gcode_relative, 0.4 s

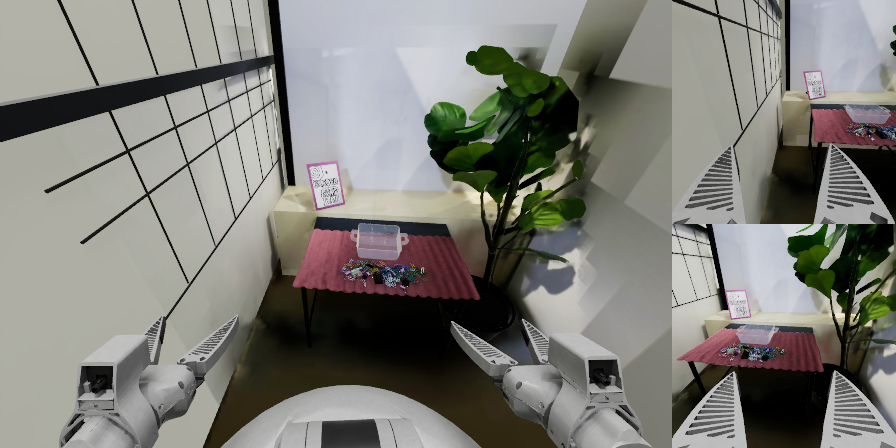R 331 -265 165, 93 -1 -38, 0 -100 1, 118. L 343 262 189, 95 0 -33, -1 -100 -2, 119. Base. Camera 40 24 609, 82 -2 -57, -3 -100 -1

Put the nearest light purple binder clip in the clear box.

T2 G91 G1 X0.0 Y0.0 Z0.0 A0.0 B0.0 C0.0 S118.6
M100 (base) 17.8 8.6 0.0
